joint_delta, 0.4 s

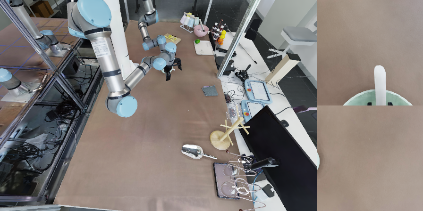R joints 45 -70 114 -90 127 45, 431 -248 195, -5 17 -98, 23 -96 -18, 87. L joints -24 -132 -85 -111 -91 -48, 464 19 59, 32 -16 -93, -45 -89 0, 25. Camera 417 -1126 1005, -3 57 -82, 100 7 1

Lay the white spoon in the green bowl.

R500500500500500500501 L496505459536496502540
